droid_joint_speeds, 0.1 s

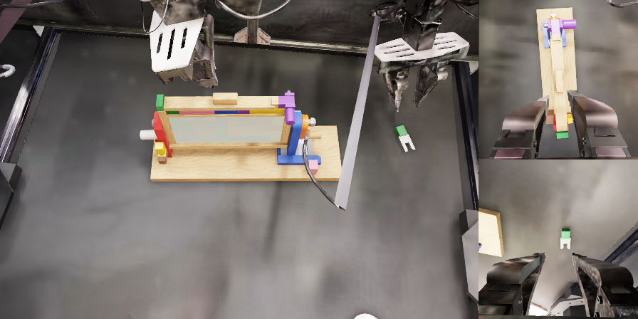R joints -57 15 15 5 79 10, 259 -281 83, -34 -8 -94, 36 -93 -4, 34. L joints 25 8 -6 -7 70 20, 172 39 240, -1 -31 -95, -100 -5 2, 20. Camera -168 -42 699, 42 5 -90, 11 -99 -1

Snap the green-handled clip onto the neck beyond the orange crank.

[-0.02, 0.17, 0.00, -0.03, 0.00, -0.01, 0.53, 0.00, 0.00, 0.00, 0.00, 0.00, 0.00, 0.71]
